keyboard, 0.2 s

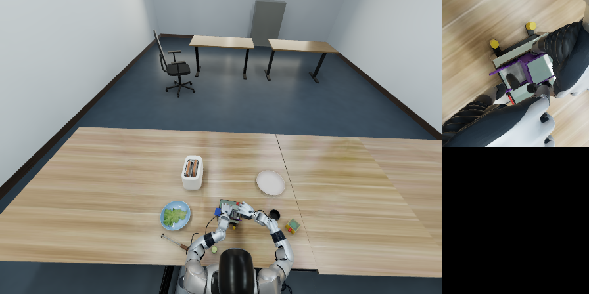R 143 1006 381, -26 95 17, -79 -31 53, 29, tips 7 77 134, 8 120 135, -5 80 89, -20 82 88, -33 86 82. L 82 1031 391, 12 99 5, 19 -8 98, 46, tips -7 70 134, -9 132 132, 7 81 87, 20 83 85, 34 87 79. Camera 1147, 2 74 68, 100 -3 0

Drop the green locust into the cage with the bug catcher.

R> a4 f13 w1 z3 L> x16
